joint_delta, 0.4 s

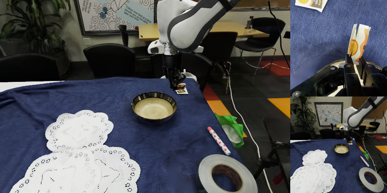R joints -17 33 -5 -105 -9 135 -63, 582 -263 115, -9 -14 -99, -74 67 -3, 13. Camera 502 354 479, 27 -78 -56, -95 -32 -2

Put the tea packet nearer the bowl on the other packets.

R419624476682566428513487
